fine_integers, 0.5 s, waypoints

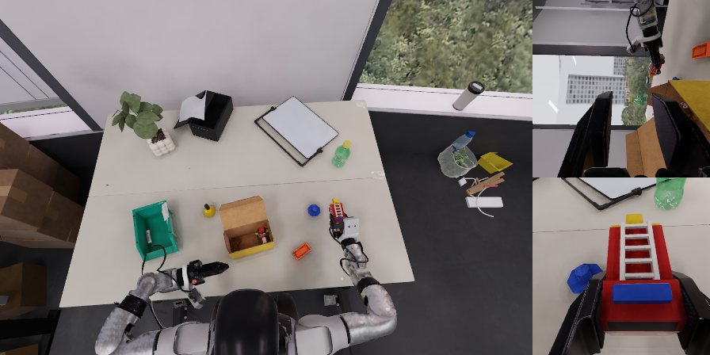R 356 -293 75, 93 11 -34, 10 -99 -6, 40. L 173 85 203, 24 -97 0, -2 -1 -100, 30. Camera 69 -32 1002, 43 -1 -90, -2 -100 0
35641,-29280,7537,-24874,-659,-17414,4034,17312,8453,20291,-2858,20969,-21063,3028

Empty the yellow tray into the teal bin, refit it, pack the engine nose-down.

33329,-24033,10967,-21465,-5022,-16911,0,17303,8457,20277,-2866,20972,-21059,2979
